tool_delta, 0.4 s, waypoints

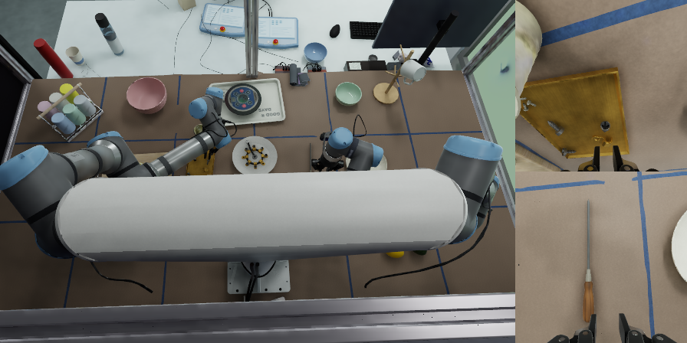R 304 1296 529, 0 100 0, 100 0 -5, 30. L -223 1384 635, -16 77 -62, 97 1 -24, 18. Camera 1438, 1 93 37, 100 -1 0

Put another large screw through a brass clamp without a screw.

R500500500500500500499 L499499503500499501501
